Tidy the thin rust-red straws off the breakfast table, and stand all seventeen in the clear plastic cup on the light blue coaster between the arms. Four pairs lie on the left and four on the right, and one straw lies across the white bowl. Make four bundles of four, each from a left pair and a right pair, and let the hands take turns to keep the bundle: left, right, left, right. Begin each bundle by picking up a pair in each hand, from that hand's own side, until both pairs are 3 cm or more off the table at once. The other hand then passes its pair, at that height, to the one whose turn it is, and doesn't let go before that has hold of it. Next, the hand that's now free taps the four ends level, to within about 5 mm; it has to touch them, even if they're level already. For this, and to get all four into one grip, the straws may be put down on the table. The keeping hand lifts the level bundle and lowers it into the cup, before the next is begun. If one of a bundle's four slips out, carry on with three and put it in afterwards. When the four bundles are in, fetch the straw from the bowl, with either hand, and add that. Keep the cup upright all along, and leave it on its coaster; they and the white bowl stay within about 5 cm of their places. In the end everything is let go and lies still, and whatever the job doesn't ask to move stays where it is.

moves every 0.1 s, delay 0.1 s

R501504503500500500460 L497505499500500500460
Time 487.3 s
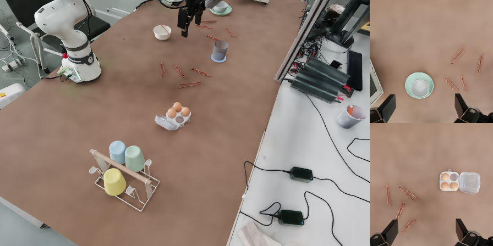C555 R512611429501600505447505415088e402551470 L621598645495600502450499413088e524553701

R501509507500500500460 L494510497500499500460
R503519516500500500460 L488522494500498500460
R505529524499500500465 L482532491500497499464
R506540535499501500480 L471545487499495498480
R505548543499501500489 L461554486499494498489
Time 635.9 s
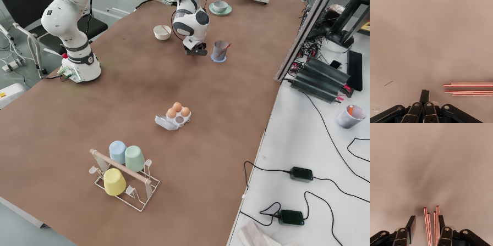C555 R527715540497590544400500494039e443579481 L522713575499600505507505400000e513570662

R493499503 L504504492
R495499502 L505505490
R497499501 L505506489
R498501501 L505507489
R499502501 L504508489
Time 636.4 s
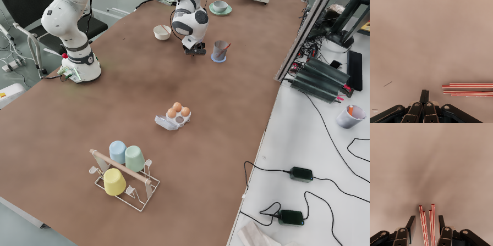C555 R525714541496590544400499493039e442579482 L523712575500600505507505400000e513570662

R500503501 L504509490
R501504501 L503510491
R502505501 L503510492
R502505501 L502509492
R502504501 L502509492
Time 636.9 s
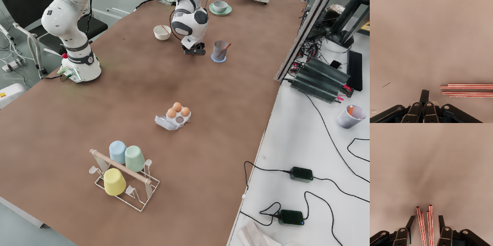C555 R524715541496590544400499493039e442579482 L523712574500600505507505400000e514571661

R503504502 L502508493
R503504502 L502507494
R503503502 L501504497
R503503502
R502503502 L501498501
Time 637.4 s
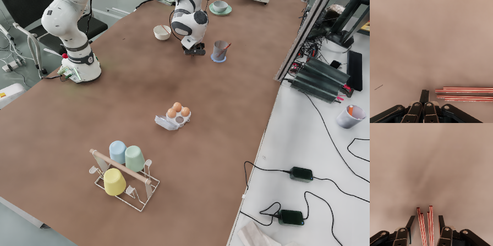C555 R525715540496590544400499493039e442579482 L523715572499600505508505400000e514573659

R502503502 L501497502
R501503501 L501497502
R501502501 L500497502
R502501500 L500497502
R502500500 L500497502
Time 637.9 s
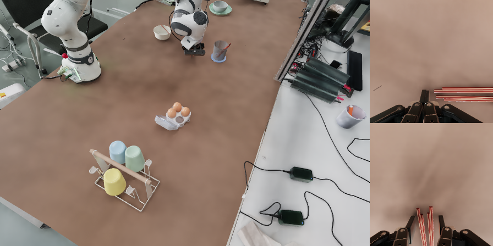C555 R525716541497590544400500493039e443579482 L523715572499600505507505400000e514573659

R502499500 L500497502
R502499500 L500497502
R502499500 L500497502
R502499500 L500498502
L500499502
L500501503
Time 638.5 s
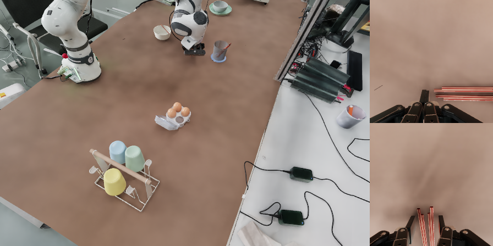C555 R525716541497590544400500493039e443579482 L524714571499600505507505400000e514573659

L499501503
L500501502
hold
hold
hold
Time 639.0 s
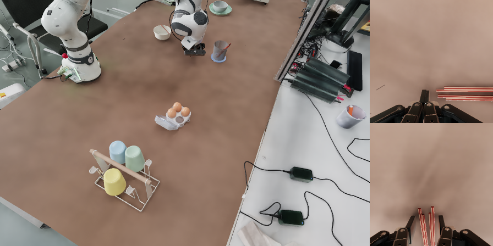C555 R525716541497590544400500494039e443579482 L523714572499600506507506400000e514573660

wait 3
R499500500500500500477 L500502500
R499500500500500500477 L500503500
R499500500500500500478 L500504500
R499500499500500500493 L500504500500500499500
L501504499
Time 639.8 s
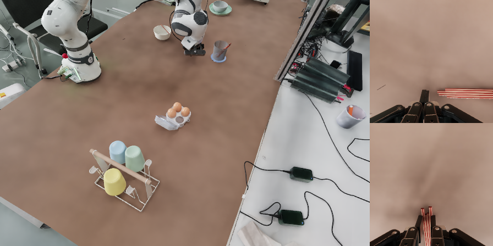C555 R525716541497590544400500494016e443579482 L523715573499600506507506400000e514573660

L501503498
L500503498
L500503497
L500503497
L500503497
L500503497
L499503497
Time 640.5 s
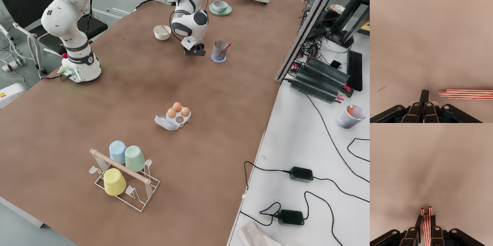C555 R525716541497590544400500494016e443579481 L524715573500600506506506400000e514573660

L499503498
L499503498
L499503499
L500502499
hold
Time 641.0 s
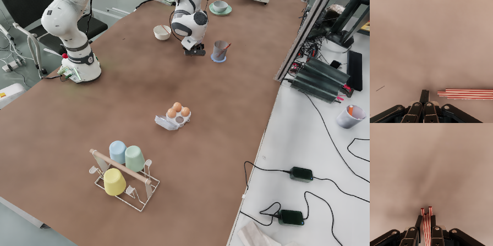C555 R525716541497590544400500494016e443579481 L523715573500600506507506400000e514573659

hold
hold
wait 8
R500499500500500500506 L500501499
R500499500500500500506 L500501498
R500499500500500500506 L500501496
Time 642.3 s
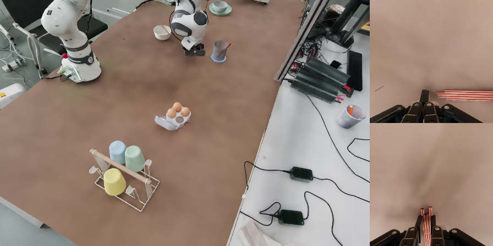C555 R525716541497590544400500494019e443579481 L524715572500600506507506400000e514573659

L500502495501501501500
R500500500 L500501496
L500501498
L499502500
L499502501
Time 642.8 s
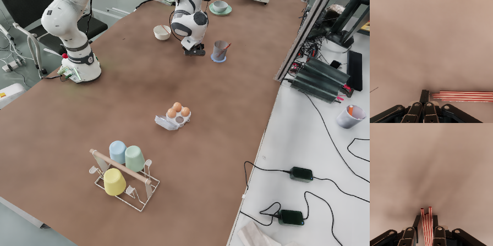C555 R525716541497590544400500493022e443579481 L524716570500600505507505400000e514574658

L499503502
L499503502
L499503502
L499503502
L499501502
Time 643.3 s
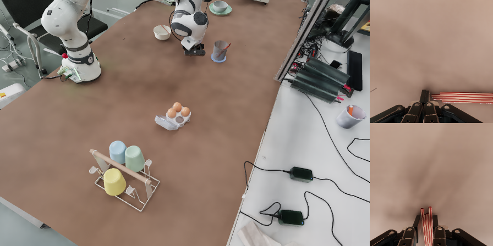C555 R525716541497590544400500493022e443579481 L524717571500600505507505400000e515575658

L500501501
hold
hold
L500500501501501500540
L500500501501501500540
L500500501501501500540
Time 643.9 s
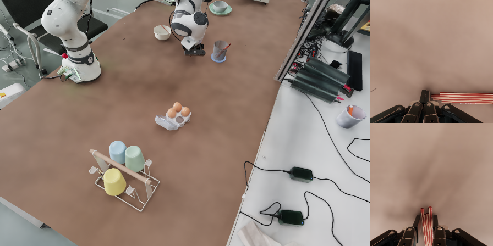C555 R525716541497590544400500493022e443579481 L524717570500600506507506400006e515575657

L499501501500501500537
L499501501500501500524
L499501500500501500511
hold
hold
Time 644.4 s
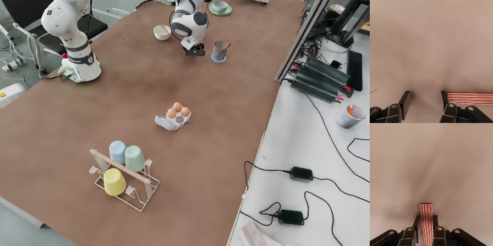C555 R525716541497590544400500493022e443579481 L524717571500600506506506400050e515575657

hold
R500500500500500500492 L499499500500500500477
R500500500500500500492 L500498500500500500477
R500500500500500500492 L500493502500500500478
L500489506500500500493
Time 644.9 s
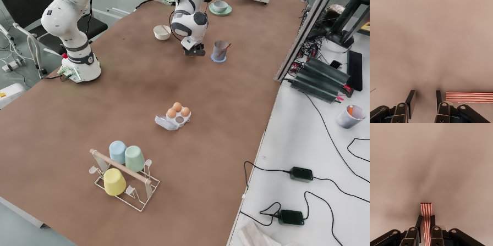C555 R525716541497590544400500494015e443579481 L524717570500600506506506400030e514575657

R499497500 L504480512
R499494500 L508472518
R500485500499500500500 L517463530
R502476499499499499500 L525457540
R506461498496498498500 L536456552
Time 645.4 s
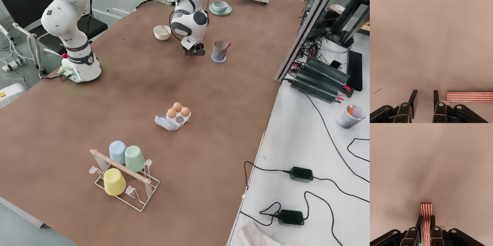C555 R525715541497590544400500493015e442578482 L526713572501600506505506400027e514572660

R508450497493496497500 L542457560
R514440495488493495500 L544460565500498502500
R519434491483492494500 L543462567500497502500
R526431490478490491500 L542463566500497502500
R533429489476489490500 L540464564500498502500
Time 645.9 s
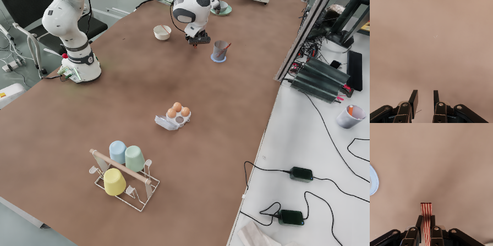C555 R530694540501594533402507483015e434570485 L546699591502600507505507400027e516561676

R539431488474488488500 L538464562499498502500
R543434487473487487500 L537465561499498502500
R547440485471486486500 L532468555499498502500
R550445484470486485500 L526472549499498502500
R553454484468485484500 L516478537498498502500
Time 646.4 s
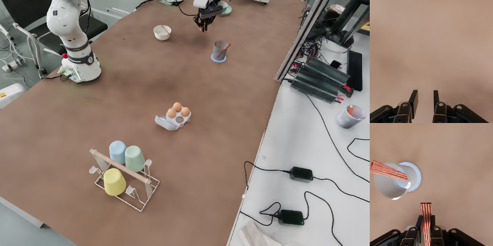C555 R541671536513599507409515461015e427564491 L562690608502600508505508400027e515555687

R555461484468485483500 L509483528498498502500
R557474485467485482500 L501488519498499502500
R560485486467485482500 L496492513499499502500
R561498486468485481500 L494493510499498502500
R562505488468485481500 L493494509499498502500
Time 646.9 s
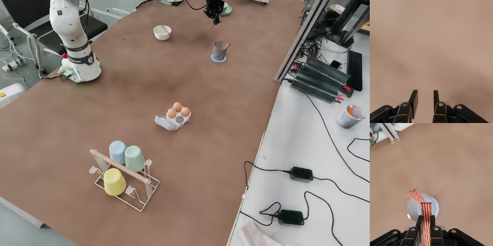C555 R556659531535590475425512435015e428566498 L567687614502600507505507400027e513552693

R558508491472486482500 L494494508499498502500
R554508494475487483500 L494494508499498502500
R545505497481491486500 L495494508
R537501499486493488500 L497494506
R528496501491496491500 L498496504
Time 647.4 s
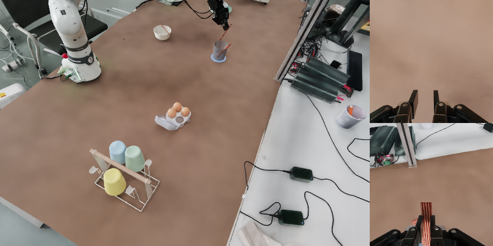C555 R571664526555572458440499420015e433574505 L566685616500600507506507400027e512552694

R522492502494498492500 L499498501
R518490503496500493500
R517490503497500493500 L499502498
R516491503497500493500 L500503498
R515493503497500494500 L501502498
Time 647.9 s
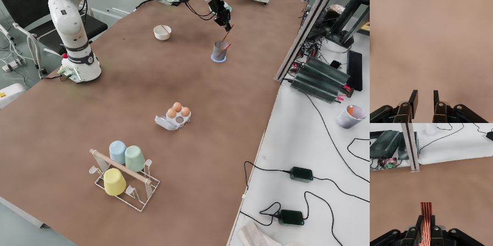C555 R573664526557570457441499419015e434576506 L565684617500600506506506400027e511551696

R513495503498500495500 L501502498
R509498503499500497500 L501502498
R506500501 L501502498
R503500500 L501502498
L501502498
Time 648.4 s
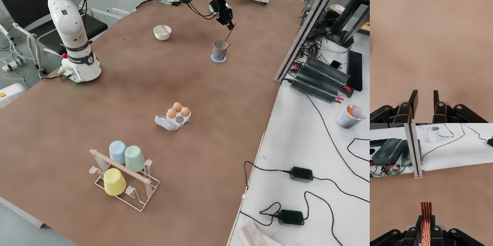C555 R577662527561566456441500419015e435577507 L565684617500600506506506400027e511551696

L501502498
R498499499 L501502498
R498500499 L502501498
R498500499 L502500498
R498500499 L502500498
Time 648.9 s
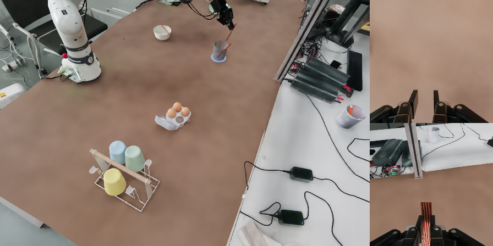C555 R577662527561566455441500419015e436578508 L565685617500600507506507400027e512551695

R498500499 L501500498
R498500499
R498500499
R498500499
R498500499
R497504500
R496508500
R493518502
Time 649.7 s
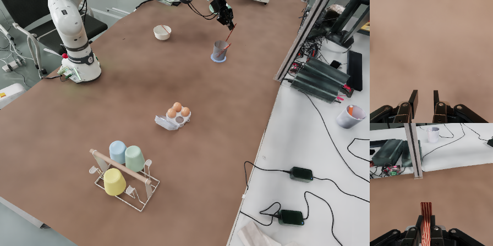C555 R577662527561566455441500419015e436578508 L565685616500600507506507400027e512552695

R492528504
R491537507
R491543509
R491544510
R492542510
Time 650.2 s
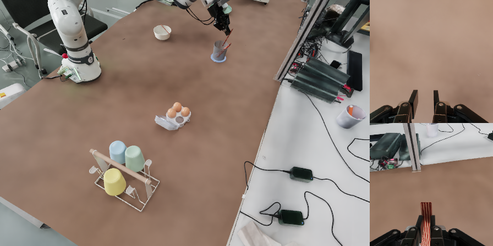C555 R574673528560566456441500419015e436580509 L565685616500600507506507400027e512552695

R494536508
R496530506
R497524505
R498520504
R499515504
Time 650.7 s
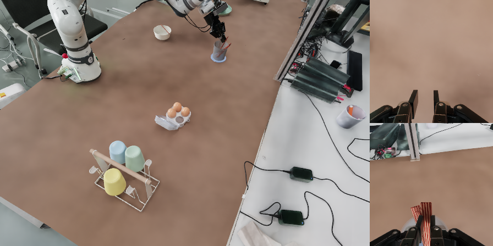C555 R571685530560567456441499419015e438584511 L565685616500600507506507400027e512552695

R499511503
R500507503
R501504502
R501503502
R501502502
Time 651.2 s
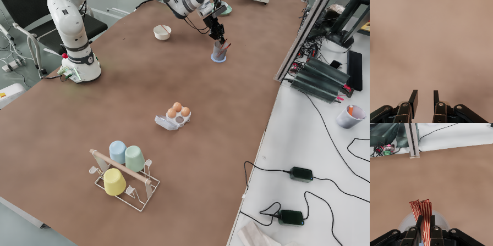C555 R571688530560567456441499419015e439585512 L565685616500600507506507400027e512552695

R501503502
R501503502
R501503501
hold
hold
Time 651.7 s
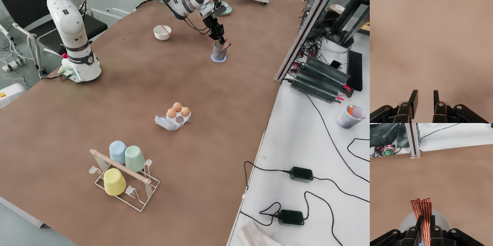C555 R570689531561566456441500419015e439585513 L565685616500600507506507400027e512552695

R502499500
R502498500
R501498501
R501498501
R501499501
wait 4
R500500500500500500512
R500500500500500500512
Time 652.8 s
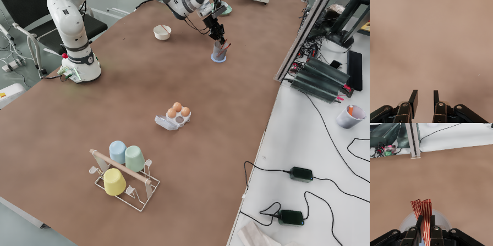C555 R571689531561566456441500419015e439586513 L565685616500600506506506400027e512552695

R500499500500500500512
R499499500
R497494502
R495489504
R489481507
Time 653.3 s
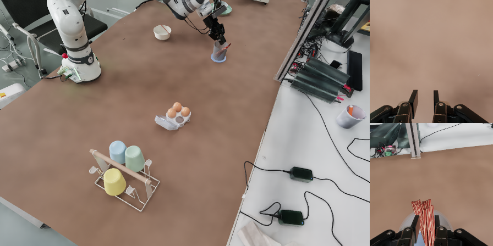C555 R571688531561566456441500419027e439585513 L565685616500600506506506400027e512552695

R483474509500501501500
R471472513503502504500
R459474516506504508500
R444484520511505513500
R433493523514506517500
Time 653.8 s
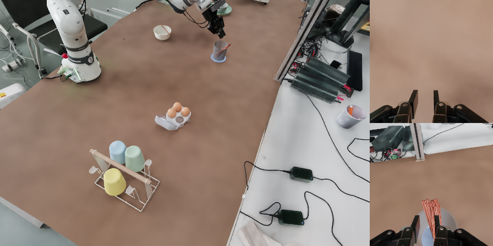C555 R568681538561568458440504420027e436581512 L565685616500600506506507400027e512552695

R424502525517507521500
R419509527519507523500
R417512528521507524500
R416512528521507524500
R416512528522507524500
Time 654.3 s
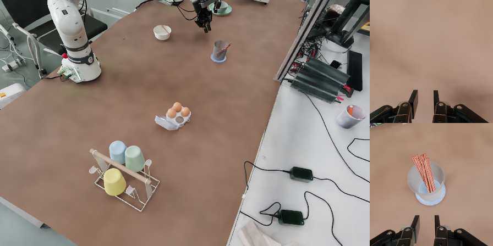C555 R545683551540587472431508428027e430572508 L565685616500600506506507400027e512552695

R417511529522506524500
R418510530522506523500
R419509531523506522500
R420508532523506521500
R420508532523506521500
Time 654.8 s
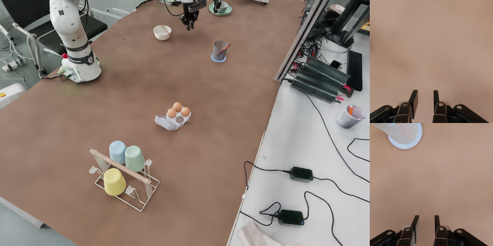C555 R518689565511599496422506438027e426567503 L565685616500600506506507400027e512552695

R422507532523506520500
R424507531523507520500
R432505526520506517500
R440504522518505515500
R454501515513504511500
